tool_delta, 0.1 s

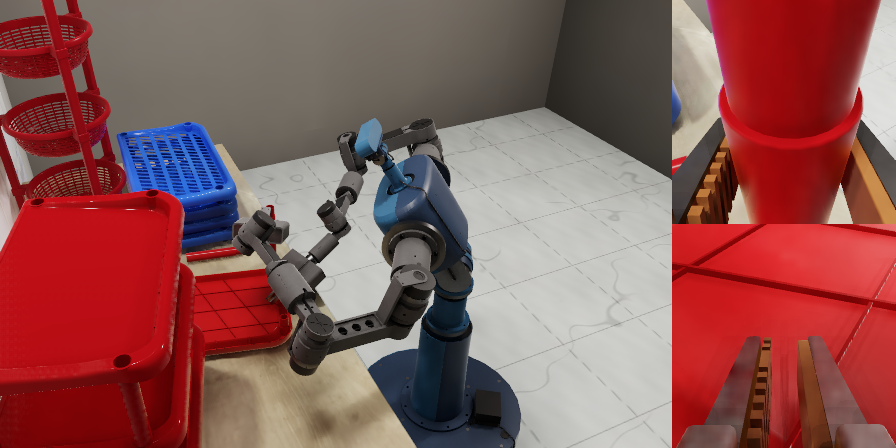R -181 1187 1360, -68 38 -62, -67 0 74, 8. L -188 1017 1492, 12 39 91, 99 3 -14, 28. Base. Camera 1232, 0 56 83, 100 0 0

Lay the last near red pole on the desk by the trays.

R515499486499498501534 L495483501498491512472 B500500501
